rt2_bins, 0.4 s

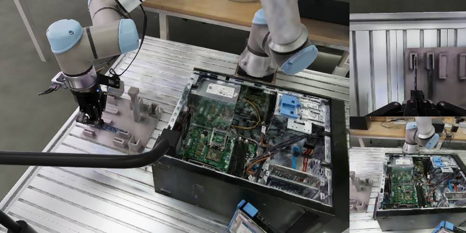R 524 -406 88, 0 3 -100, -100 0 0, 3. Camera 929 -8 721, -61 -23 -76, -35 94 0

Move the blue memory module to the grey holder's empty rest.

0 128 128 118 130 128 128 255
